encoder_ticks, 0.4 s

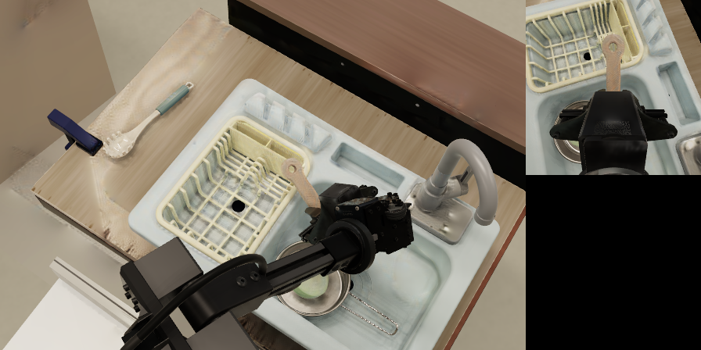R joints -22 5 28 40 65 -115, 292 -24 122, 18 54 -82, 95 -32 -1, 20. Camera -6 -126 868, 36 23 -90, 53 -85 0
1800,2107,2370,2509,2785,742,20

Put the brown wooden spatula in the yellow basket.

2031,1948,2439,2511,2719,972,0
